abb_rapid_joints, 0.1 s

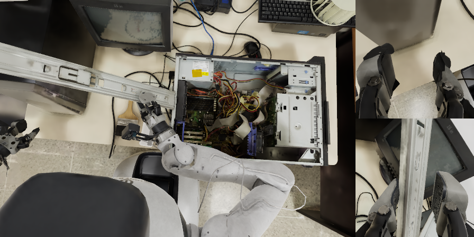R joints -39 -44 2 -128 -104 29 37, 387 26 287, 79 62 -1, 40 -49 77, 40. L joints 146 -61 -143 -121 35 -42 -27, 251 452 205, 75 -30 -59, -36 -93 1, 45. Camera 228 -113 1025, 13 1 -99, 9 -100 1
T_ROB_R: MoveAbsJ [-39.0,-44.0,2.5,-127.8,-103.9,29.1,36.9], vmax, fine, tool0;
T_ROB_R: g_MoveTo 39.7;
T_ROB_L: MoveAbsJ [146.1,-60.7,-142.8,-120.9,35.4,-42.1,-26.7], vmax, fine, tool0;
T_ROB_L: g_MoveTo 44.7;

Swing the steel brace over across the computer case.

T_ROB_R: MoveAbsJ [-41.6,-41.0,5.2,-130.2,-98.6,36.5,31.6], vmax, fine, tool0;
T_ROB_R: g_MoveTo 36.4;
T_ROB_L: g_MoveTo 44.5;
